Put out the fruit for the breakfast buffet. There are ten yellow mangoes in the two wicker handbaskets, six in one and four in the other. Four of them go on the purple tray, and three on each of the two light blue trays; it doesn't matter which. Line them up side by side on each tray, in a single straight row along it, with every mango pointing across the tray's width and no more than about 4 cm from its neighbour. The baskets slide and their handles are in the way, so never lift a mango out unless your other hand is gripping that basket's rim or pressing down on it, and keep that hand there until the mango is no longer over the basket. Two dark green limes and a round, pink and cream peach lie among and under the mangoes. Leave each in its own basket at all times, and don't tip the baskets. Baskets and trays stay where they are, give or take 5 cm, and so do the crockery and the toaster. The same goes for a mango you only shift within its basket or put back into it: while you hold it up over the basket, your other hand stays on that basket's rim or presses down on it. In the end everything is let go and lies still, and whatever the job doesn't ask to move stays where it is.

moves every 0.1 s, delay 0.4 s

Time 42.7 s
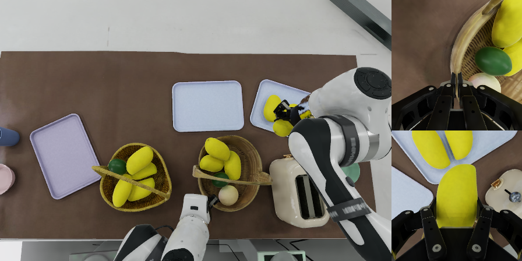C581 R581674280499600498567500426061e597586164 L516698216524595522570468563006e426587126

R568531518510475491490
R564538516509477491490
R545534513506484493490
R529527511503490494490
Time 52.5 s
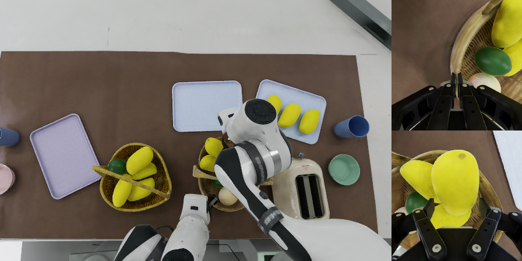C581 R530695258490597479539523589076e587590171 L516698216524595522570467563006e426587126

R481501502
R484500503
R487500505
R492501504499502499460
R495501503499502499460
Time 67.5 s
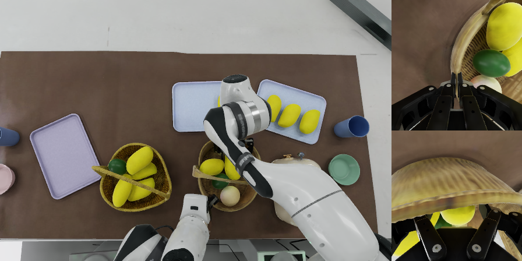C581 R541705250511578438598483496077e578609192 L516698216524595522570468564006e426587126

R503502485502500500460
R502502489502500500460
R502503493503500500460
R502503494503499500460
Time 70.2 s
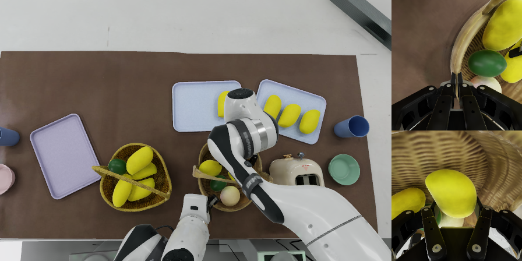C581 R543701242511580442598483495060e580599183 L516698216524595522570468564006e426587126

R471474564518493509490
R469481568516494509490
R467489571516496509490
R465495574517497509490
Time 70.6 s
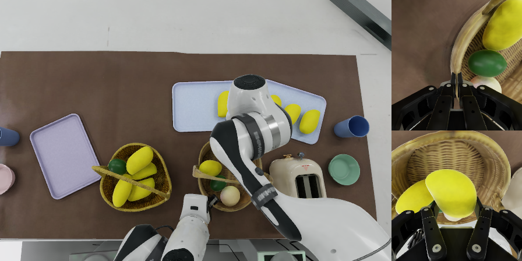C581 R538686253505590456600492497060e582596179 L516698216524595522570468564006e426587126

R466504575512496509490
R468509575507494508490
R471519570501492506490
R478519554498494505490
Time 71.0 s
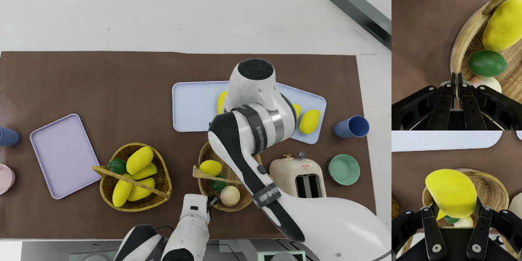C581 R530680271498597474600503500060e580599182 L516698216524595522570467563006e426587126

R482519545497495504490
R487517535497496504490
R491509526497497504490
R495509519498498504490
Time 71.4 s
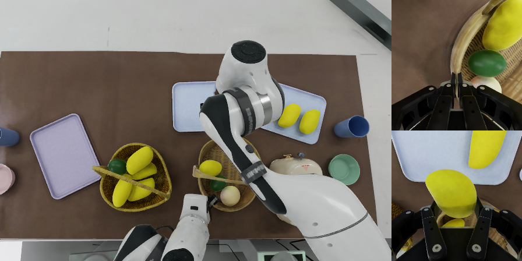C581 R522683289493598483599508506060e576610192 L516698216524595522570467563006e426587126

R499510514498499504490
R502508510498499504490
R504505506498499503490
R505499503498499503490
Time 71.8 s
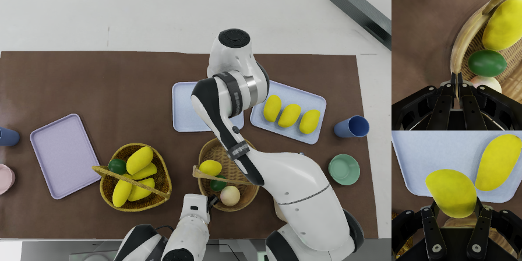C581 R518689297493598480599509510060e571630203 L516698216524595522570467563006e426587126

R505496502498500502490
R505494501
R506495501
R506496501
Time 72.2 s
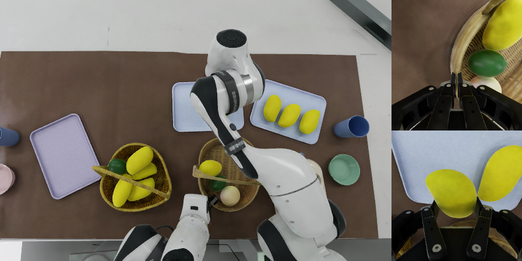C581 R517694300492598480599510511060e570640206 L516698216524595522570467563006e426587126

R507496501
R506496503
R503494505
R500493505
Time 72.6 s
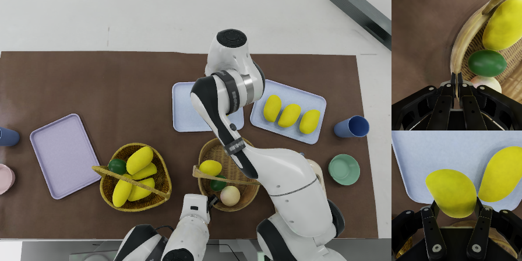C581 R516693300492598481599511511060e570640207 L516698216524595522570467563006e426587126

R498493503
R497494501
R497497500
hold
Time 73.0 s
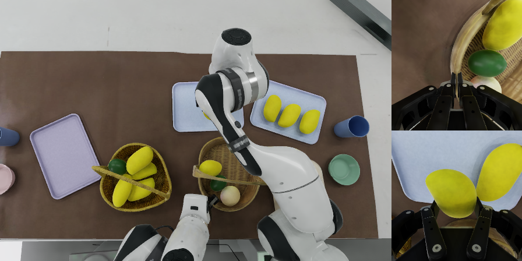C581 R519694300490597478599512510060e571643208 L516698216524595522570467563006e426587126

hold
hold
hold
hold
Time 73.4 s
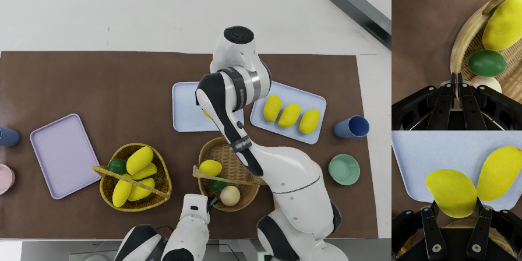C581 R518692301489597479599513510060e571644208 L516698216524595522570467563006e426587126

hold
hold
hold
R501507500
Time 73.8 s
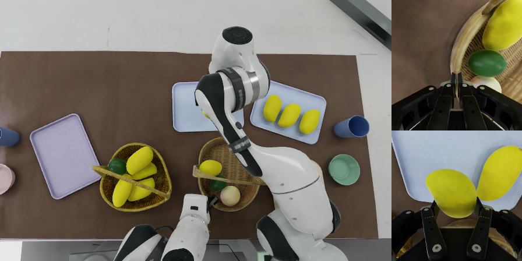C581 R518692300490597479599513511060e571644208 L516698216524595522570467563006e426587126

R501513500
R500524501
R500523502
R500531503e507465492
R502526500e507465492
R505519496e507468493
R506509496
R507504496
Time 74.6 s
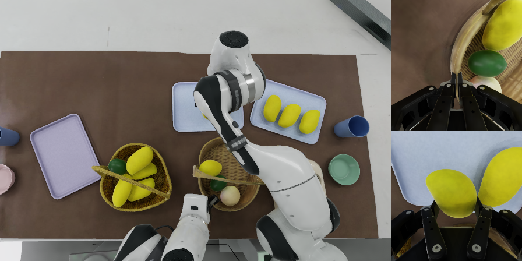C581 R517699301490597479599512510060e571644208 L516698216524595522570467563006e426587126

R506505496
R506505497
R506505497499499501514
R506505497499499501509
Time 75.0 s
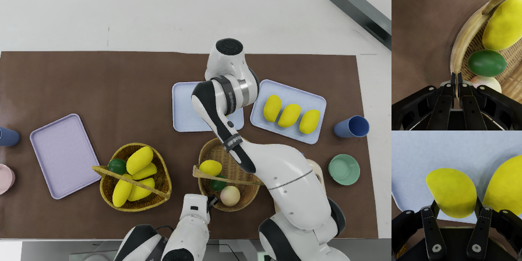C581 R516705301490597479599512509060e571640207 L516698216524595522570467563006e426587126

R506505497499499501509
R505505498499499501505
R504501498
R502497498
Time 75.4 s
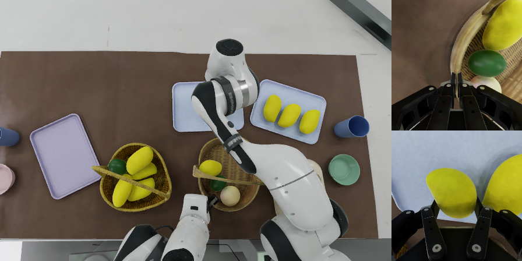C581 R516705301490597480599512509060e571638207 L516698216524595522570467563006e426587126

R500496498
R498496498
R497499499
R497501500
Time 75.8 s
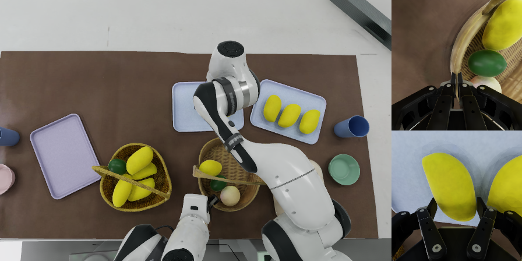C581 R518708301491597479599512510069e572637206 L516698216524595522570467563006e426587126

R497502501
R500491503
R501479504
R503463500499507501500
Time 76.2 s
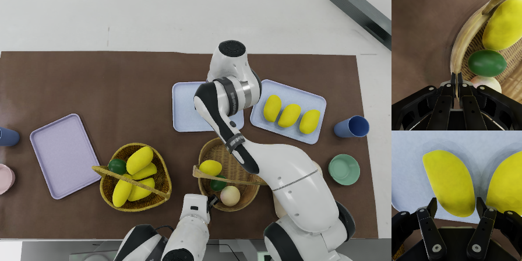C581 R518706300491597479599512510069e573635206 L516698216524595522570467563006e426587126

R505452495498512501500
R506453484495523501506
R508458472492531500506
R510468461489536499506
R511475457489538499500
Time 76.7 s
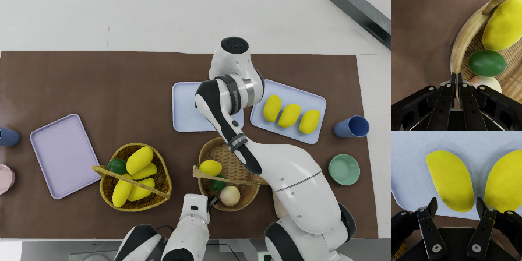C581 R519701301489597480599513508069e573633205 L516698216524595522570467563006e426587126

R512481454488539498500
R513484453487540498500
R514487451485539497500
R514489450483538496500
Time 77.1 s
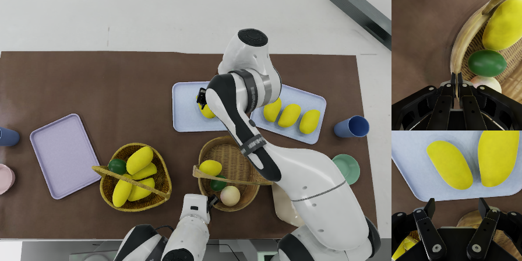C581 R519689296481596478597514479075e577622201 L516698216524595522570467563006e426587126

R514492451482538495500
R513494452482538494500
R511497455482537494500
R509498456482537493500
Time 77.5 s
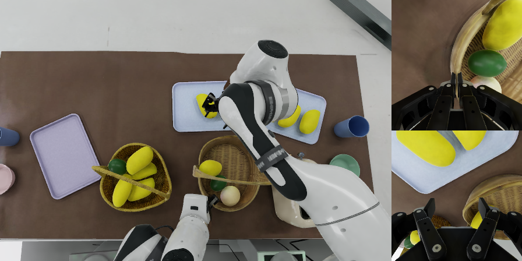C581 R522684283474593473582507443075e582606191 L516698216524595522570467563006e426587126

R506500457482536493500
R503502458481536493500
R497509457481534493500
R492516456481533493500
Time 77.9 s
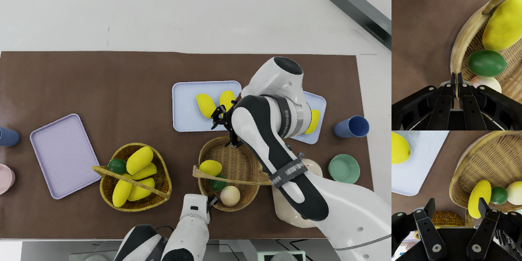C581 R525683270469589467559491420075e586598183 L516698216524595522570467563006e426587126

R490517466486524495500
R490515477492516497500
R491508489496509498500
R492502497499506499500
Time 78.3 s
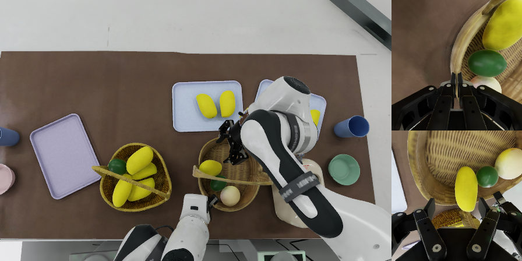C581 R526686255461583460523467408075e588592175 L516698216524595522570467563006e426587126

R493497502500504500500
R494494504500504500500
R495493505500503500500
R495492506500503500500
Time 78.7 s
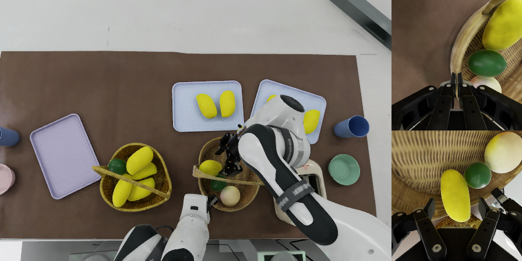C581 R524692246458581458509457410075e589590171 L516698216524595522570467563006e426587126

R495492506500503500500
R495492506500503500500
R495493505
R496495505
R497497504
